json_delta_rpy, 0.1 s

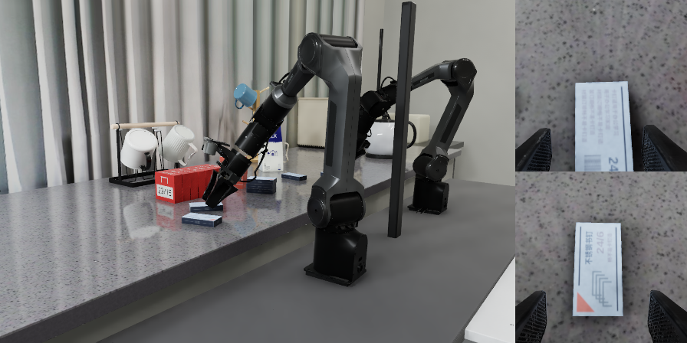R 254 -233 58, 55 -23 -80, -36 -93 1, 59. L 321 298 29, 38 47 -79, 77 -64 -2, 59. Camera -344 999 261, 59 -79 -17, -80 -60 1

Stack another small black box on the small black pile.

{"right": {"grip": 0.60}, "left": {"position": {"x": 0.4, "y": 0.9, "z": -0.9}}}
